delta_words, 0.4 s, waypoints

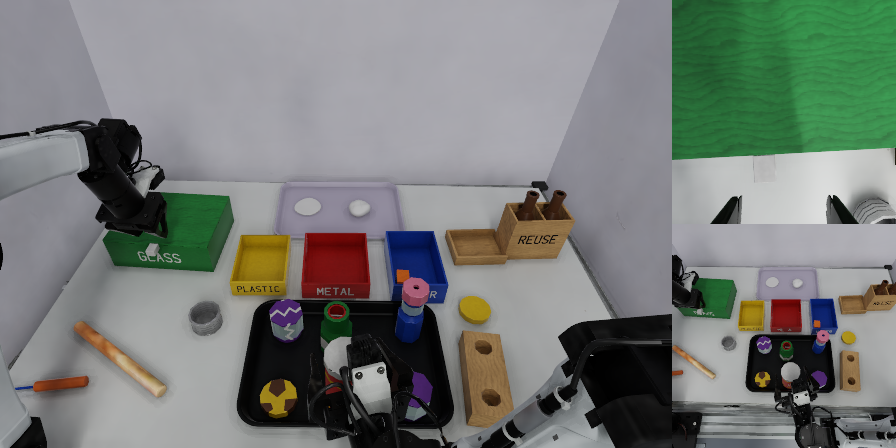R 20 508 312, -25 0 97, -97 0 -25, 87. L -354 549 605, 7 95 30, 99 -3 -13, 49. Camera 677, 1 66 75, 100 -1 0

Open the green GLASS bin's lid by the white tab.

R right 2 up 5 away 2 cw 1 tipleft 1 open 1 L left 14 down 10 near 7 tipnear 2 ccw 2 tipleft 2 open 1
